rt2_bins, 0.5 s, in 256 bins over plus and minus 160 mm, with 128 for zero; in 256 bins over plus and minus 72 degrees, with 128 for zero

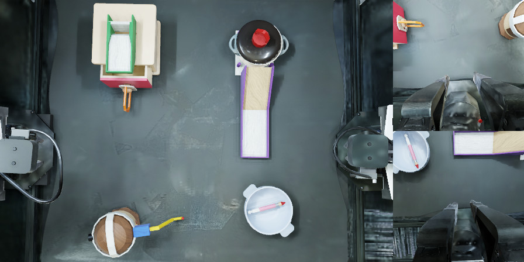R -4 -296 253, 0 34 -94, 100 0 0, 15. L -6 298 254, 0 -36 -93, -100 1 -1, 33. Camera -3 1 854, 6 -1 -100, 0 -100 1

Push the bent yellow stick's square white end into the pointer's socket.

0 128 128 128 128 128 128 190 128 128 127 128 128 128 117
